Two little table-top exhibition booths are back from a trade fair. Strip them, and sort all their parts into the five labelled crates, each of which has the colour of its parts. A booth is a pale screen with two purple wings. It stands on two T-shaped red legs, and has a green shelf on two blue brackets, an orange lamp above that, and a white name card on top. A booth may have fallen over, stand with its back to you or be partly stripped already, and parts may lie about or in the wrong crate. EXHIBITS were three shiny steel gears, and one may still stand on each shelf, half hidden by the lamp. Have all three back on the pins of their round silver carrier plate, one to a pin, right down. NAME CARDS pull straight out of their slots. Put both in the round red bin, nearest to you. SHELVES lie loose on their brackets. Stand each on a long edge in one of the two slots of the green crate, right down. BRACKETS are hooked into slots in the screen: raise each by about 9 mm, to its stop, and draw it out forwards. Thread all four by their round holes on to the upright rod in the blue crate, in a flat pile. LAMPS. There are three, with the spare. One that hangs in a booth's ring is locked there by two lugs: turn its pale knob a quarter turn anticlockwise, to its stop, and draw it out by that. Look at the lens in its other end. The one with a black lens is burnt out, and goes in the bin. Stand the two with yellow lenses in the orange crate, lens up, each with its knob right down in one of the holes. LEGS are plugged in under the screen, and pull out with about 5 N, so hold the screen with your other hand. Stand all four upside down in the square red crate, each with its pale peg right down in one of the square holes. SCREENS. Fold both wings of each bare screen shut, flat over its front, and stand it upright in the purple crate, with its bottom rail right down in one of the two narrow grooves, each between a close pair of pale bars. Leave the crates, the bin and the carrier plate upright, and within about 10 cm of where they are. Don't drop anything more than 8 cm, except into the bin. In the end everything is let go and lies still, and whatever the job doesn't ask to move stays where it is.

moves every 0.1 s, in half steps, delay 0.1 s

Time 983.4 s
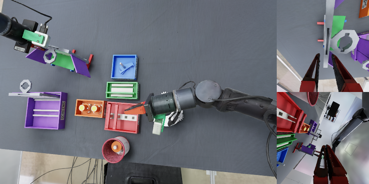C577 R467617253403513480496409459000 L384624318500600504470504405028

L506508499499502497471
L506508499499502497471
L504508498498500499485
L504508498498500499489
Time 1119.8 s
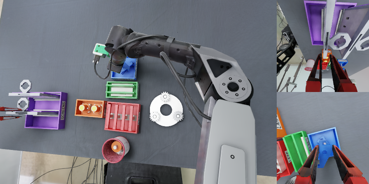C577 R451648304467594511533501594032 L360627252527596502500498600018

R497488508
R497488508
R497492505
R498492503
R500494504
R501496503
hold
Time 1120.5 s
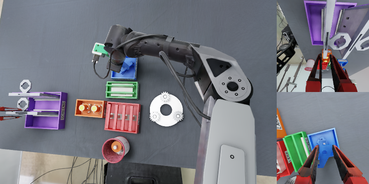C577 R451647304467594511533500594032 L360627252527596502500498600018

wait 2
R497502501
R496504502
R494504501501502503500
R496504500
R498506499
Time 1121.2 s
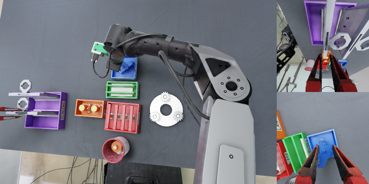C577 R450647305466593512533499594032 L360627252527596502500498600018

R501506498
R501510498
R501512498
R501512498
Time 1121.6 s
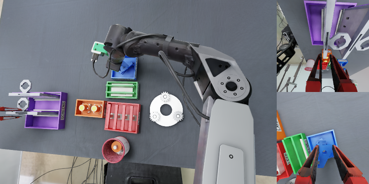C577 R450647306466593513534499594032 L360627252527596502500498600018

R499514497
R499514497
R500514496
R500514496
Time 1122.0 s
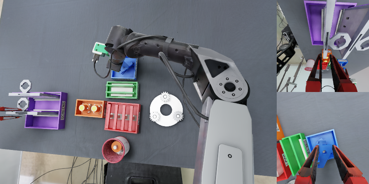C577 R450649305466593513534499594032 L360627252527596502500498600018

R499514497
R499514497
R500510500
R500506500
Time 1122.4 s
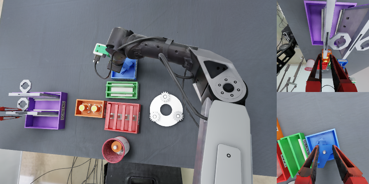C577 R450651305466593512534500594032 L360627252527596502500498600018

R500504500
hold
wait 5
R501524498
R501546498
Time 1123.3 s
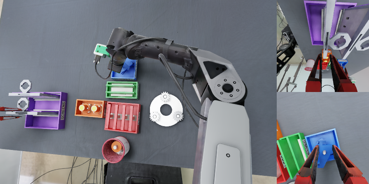C577 R450652305466593512533500594032 L360627252527596502500498600018

R499560497
R500562496
R500538496
R500516496
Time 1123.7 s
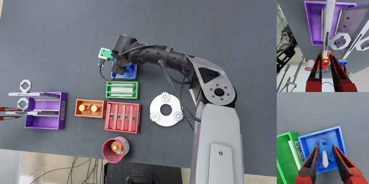C577 R450662305466593513534499594032 L360627252527596502500498600018

R500504496
hold
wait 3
R501502498498500499514
R499502497498500499507
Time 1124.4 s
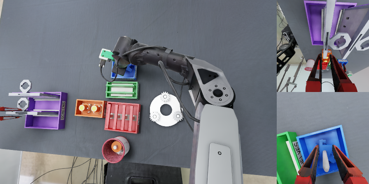C577 R450662306466593513534499594035 L360627252527596502500498600018

hold
hold
hold
hold
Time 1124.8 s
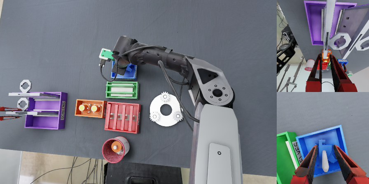C577 R450662305466593513534499594039 L360627252527596502500498600018

hold
R511474498
R522448495
R531406500
R539376510
R551392521507502500500
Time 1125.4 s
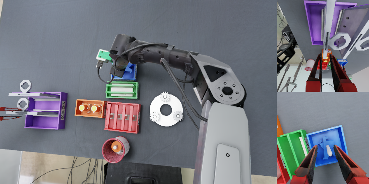C577 R452650301466594508532503595039 L360627252527596502500498600018

R559420523507502500500
R548458518506504499500
R526480514
R511490509
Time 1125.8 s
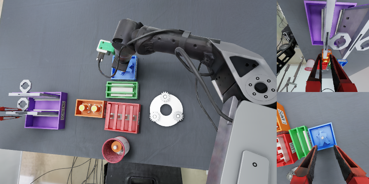C577 R459641303467594511533501594039 L360627252527596502500498600018

R506492506
R505492508
R503492507
R503494507
R504496505
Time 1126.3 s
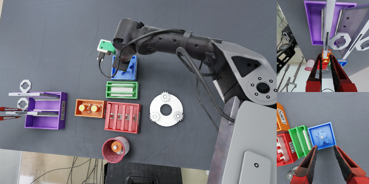C577 R459640303467594512533500594039 L360627252527596502500498600018

R503498502
hold
hold
hold
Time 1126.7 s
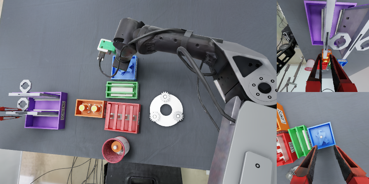C577 R459640303467594512533500594039 L360627252527596502500498600018

hold
hold
hold
hold
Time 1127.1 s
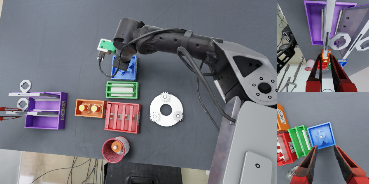C577 R459640303467594512533500594039 L360627252527596502500498600018

hold
hold
hold
hold
